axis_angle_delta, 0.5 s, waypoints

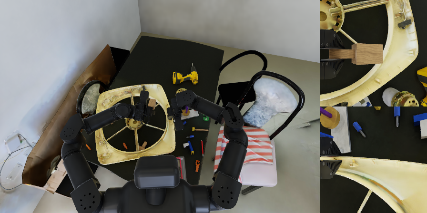R 546 -112 103, 30 1 -95, -10 100 -2, 7. L 560 37 162, 48 -13 -87, -25 -97 0, 18. Camera -105 -22 1185, 57 -1 -82, -4 -100 -2

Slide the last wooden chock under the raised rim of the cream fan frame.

right position: 0.1 -0.1 -0.1; rotation: -0.04 1.00 -0.02 0.5; gripper: 0.0
left position: 0.7 -3.5 -3.3; rotation: -0.69 -0.36 -0.63 0.3; gripper: 0.0
